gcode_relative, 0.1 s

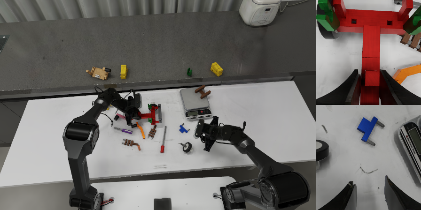R 267 -210 78, 39 23 -89, 89 -35 30, 32. L 392 104 54, 0 -50 -87, -100 0 0, 20. Camera -98 10 933, 53 -1 -85, -5 -100 -2

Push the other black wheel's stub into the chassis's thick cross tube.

T1 G91 G1 X-5.4 Y3.3 Z-0.6 A1.1 B1.1 C-0.1 S32.2
T2 G91 G1 X0.0 Y0.0 Z0.0 A0.0 B0.0 C0.0 S0.0
